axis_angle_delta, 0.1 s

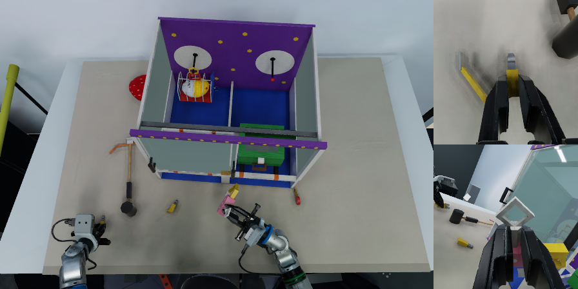R 249 -30 158, 49 83 25, 69 -55 47, 13. L 234 370 25, 63 -9 -77, -4 -100 8, 12. Camera 75 -10 1044, 39 1 -92, -2 -100 -1

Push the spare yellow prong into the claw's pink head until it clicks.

right position: 0.0 0.0 0.0; rotation: 0.39 0.13 -0.91 0.1; gripper: 0.0
left position: -0.8 -2.8 2.0; rotation: -0.74 -0.38 -0.56 7.8; gripper: 0.0
